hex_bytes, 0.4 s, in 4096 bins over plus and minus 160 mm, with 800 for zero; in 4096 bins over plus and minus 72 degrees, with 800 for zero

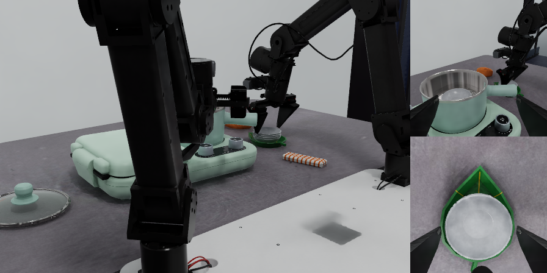R 176 311 1201, -13 97 19, 77 -2 64, 87. L 4 167 887, 12 1 99, 99 0 -12, 87. Camera 361, 0 27 96, 100 0 0

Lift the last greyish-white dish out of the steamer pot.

93979F3BF80E86B7E4000800800800800800800000
